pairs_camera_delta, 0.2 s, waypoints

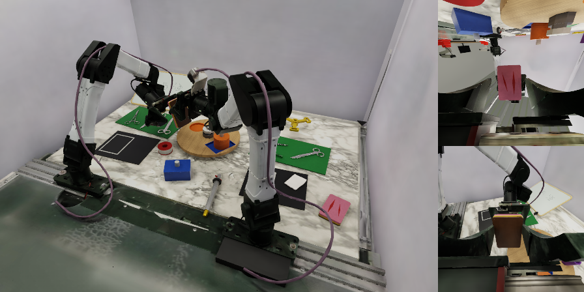R -138 -141 981, -77 -37 52, 63 -45 63, 66. L -167 -113 1032, 68 70 -23, 68 -47 57, 87. Camera 673, 0 -80 -59

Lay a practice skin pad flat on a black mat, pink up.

R: rotation rx=+0.0 ry=-0.1 rz=-0.1 grip=-41 | L: position x=+5 y=-9 z=-8 rotation rx=-4.5 ry=-0.4 rz=-3.0 grip=+1
